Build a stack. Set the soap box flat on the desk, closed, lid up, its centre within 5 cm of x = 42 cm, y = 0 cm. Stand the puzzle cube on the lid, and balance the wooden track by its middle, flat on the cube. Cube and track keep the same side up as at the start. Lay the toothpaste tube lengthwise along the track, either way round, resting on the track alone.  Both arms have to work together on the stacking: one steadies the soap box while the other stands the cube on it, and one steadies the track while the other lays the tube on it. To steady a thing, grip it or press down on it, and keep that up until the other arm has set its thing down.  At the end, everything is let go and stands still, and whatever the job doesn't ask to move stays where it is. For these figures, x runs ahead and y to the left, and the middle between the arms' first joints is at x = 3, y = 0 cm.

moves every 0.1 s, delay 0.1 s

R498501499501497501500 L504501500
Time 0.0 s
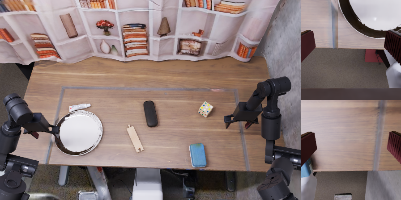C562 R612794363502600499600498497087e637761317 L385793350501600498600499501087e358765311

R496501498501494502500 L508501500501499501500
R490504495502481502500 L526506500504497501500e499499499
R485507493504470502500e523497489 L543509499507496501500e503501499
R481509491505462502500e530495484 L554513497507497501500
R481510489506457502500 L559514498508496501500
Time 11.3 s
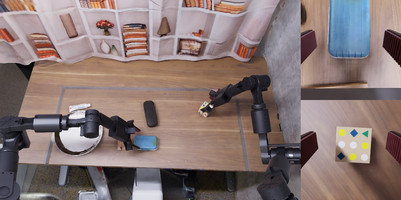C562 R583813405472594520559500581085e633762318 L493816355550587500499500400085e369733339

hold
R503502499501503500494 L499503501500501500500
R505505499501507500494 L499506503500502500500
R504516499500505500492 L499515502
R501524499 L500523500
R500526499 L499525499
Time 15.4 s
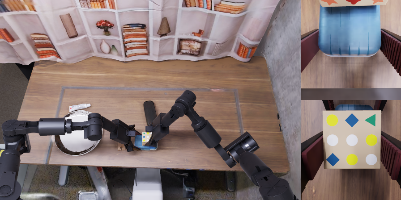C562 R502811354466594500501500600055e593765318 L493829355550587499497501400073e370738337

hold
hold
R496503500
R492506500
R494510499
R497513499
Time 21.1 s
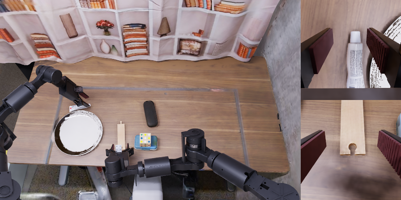C562 R468825351495577564600501507065e550742312 L418824414533594508519501402047e355727335

R500512500 L500516499
R499507500 L494509498
R500505500 L488504497
R500502499 L483502496
L478501496
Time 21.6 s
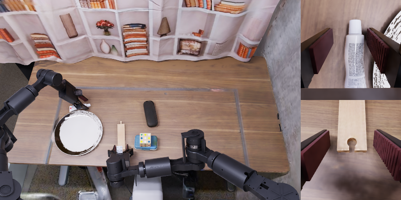C562 R468829351494577563600502507058e550743311 L415830413533594507519501402047e355729334

L484501496
L490501498
R499500500501501499495 L496500499500499500495
R499500499501501499495 L499500500500499500495
R499500500501501499489 L500500500500500500489
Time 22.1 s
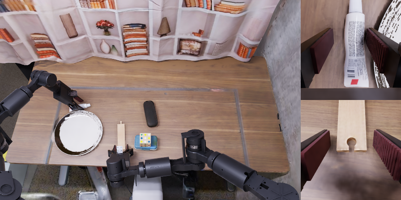C562 R469830351494577563600502507055e551743311 L409830412533594507519501402043e351729332

R499500500501501498489 L500500500500500500489
R499500500501501498489 L500500500500500500489
R499500500501501498489 L500500500500500500489
R499500500501501498489 L499500500500500500489
R499500500501501498495 L500500500500500500489
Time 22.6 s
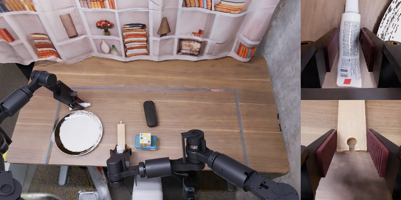C562 R469830351494577563600502507039e551743311 L409830412533594507520501402028e351729332

R499500500501501498495 L500500500500500500489
R499500500501501498495 L500500500500500500495
R499500500501501498505 L500500500500500500495
R500496500500500500500 L500495500500500500495
R500492500 L500490500500500500505
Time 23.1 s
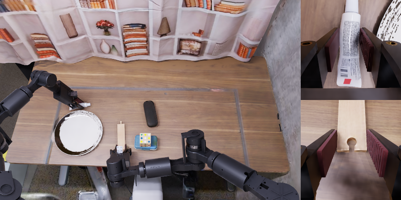C562 R468829351494577563600502507039e551743312 L409830412533594507520501402027e350728332

R500477500 L505479496
R501463501 L511472492500501500500
R508451499500493500500 L525471482500503500500
R515447498500486500500 L537473473500504500500
R533451497501472501500 L546473466501506500500
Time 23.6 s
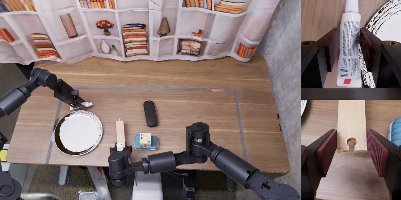C562 R471813350490577563599501515039e558737320 L416819406533594506519500402027e348725331

R545456494501461501500 L547472464501506500500
R557472493501456501500 L548472464500505500500e504501503
R559485493501455501500e641463534 L548472464500505500500e509503506
R562495493501456500500e639432513 L550472463501506500500
R562498494500457501500 L550472463501506500500
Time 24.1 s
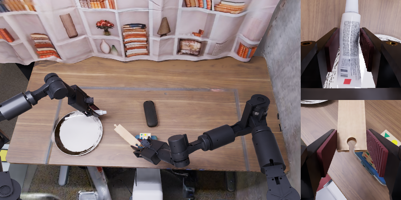C562 R492798343448576539561501580039e608722342 L440805387533594503512499401027e349723332

R558497498500461501500 L550472464501506499500
R554496498499465501500e573451469 L550472464501506499500
R537494501498476502500e545473476 L546474467501505500500
R526492504498483503500e532486482 L543476469500505500500e531502515
R515493508498492503500e519492489 L529484480500504500500e523504510
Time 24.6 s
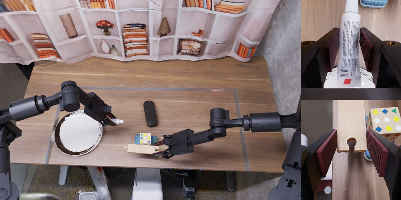C562 R512798337436577506508499600039e645698335 L462793371534594502505500400027e358721338

R506497506 L517491489
L506496496
L501499499
hold
hold
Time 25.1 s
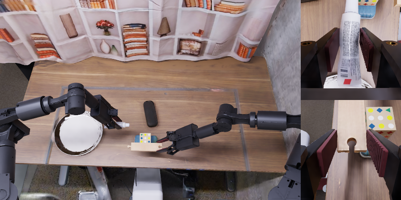C562 R516797340434575501501500600039e650696332 L469789365534594500502500400027e364722341

hold
R500500505 L505500501
R500500510 L510500502
R499503523500501500500 L529500505
R499505534500502499500 L545501508
R499512530 L556502509
R498518521 L559503509
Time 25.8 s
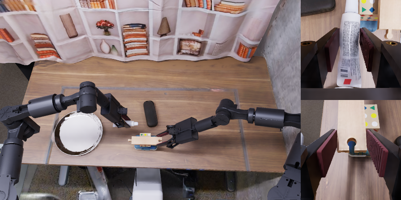C562 R516798349435576502503500600039e649699333 L483789367534594500502500400027e376722345

R499516510 L544511506e543508504
R500512503 L528518504e527513499
R500507500 L512517501
R500504500 L504510500
L500504499
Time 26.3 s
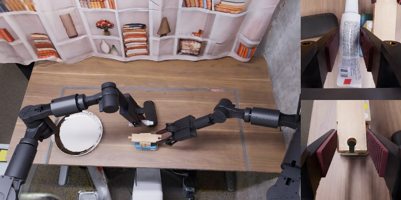C562 R516804353435576502503500600039e647703334 L498794370534594501502500400027e392725346

hold
hold
hold
L502501496
L503501492
L508501478
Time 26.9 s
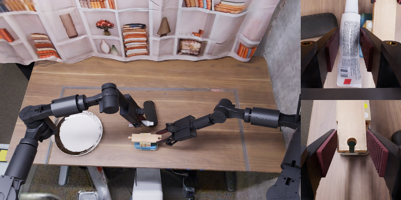C562 R516805353435576502503500600039e647703334 L499795369534594501502500400027e393725346

L512502466
L513509465
L511516471
L505515483
L501511493
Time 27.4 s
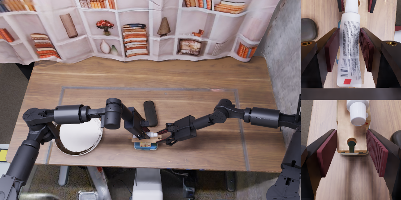C562 R516805353435576502503500600039e647703334 L504799355534594501502500400027e394729345

L500507499
L500505500e500507498
L500502500500500500519e500506498
L500501499500500500519
L500500499500500500515
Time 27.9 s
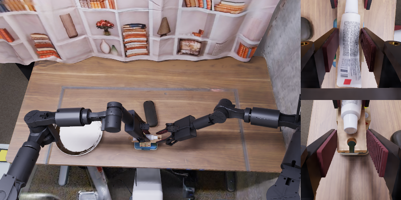C562 R516805353435576502503500600039e647703334 L504802354534594501502500400036e395731344

hold
hold
hold
L499496500
L498492500
R500500500500500500520 L491481500
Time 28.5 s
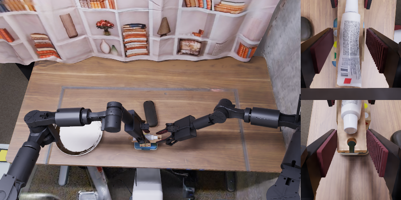C562 R516805353435576502503500600039e647703334 L504802354534594501502500400045e395731344

R500500500500500500520 L484471500
R500500500500500500516 L471468500
L461470500
R500499500 L460477501
R501498500 L463483500e468501494
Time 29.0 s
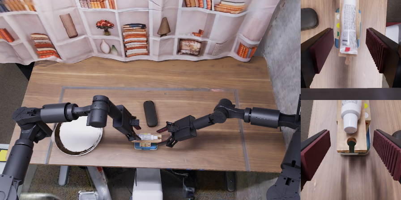C562 R516805353435576502503500600057e648703333 L491788353534594501501500400045e385726345

R509490500 L476491500e481504495
R516481500 L489497500
R532474500 L497499500
R544470500
R551476501
